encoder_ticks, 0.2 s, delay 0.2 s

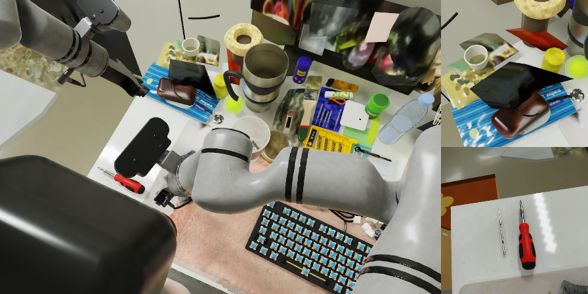R joints 75 90 -151 -108 -114 -54 200, 226 52 117, 5 41 -91, 99 -14 -1, 38. L joints -35 -76 106 109 119 83 -203, 388 191 174, 37 -20 -91, -48 -88 0, 21. Camera 89 -128 753, 37 17 -91, 40 -92 -1
2897,3073,325,823,747,1432,4328,38,1645,1179,3258,3286,3402,2993,-266,21

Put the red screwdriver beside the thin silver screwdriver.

2882,3056,324,808,741,1439,4326,39,1645,1179,3258,3286,3402,2993,-266,20
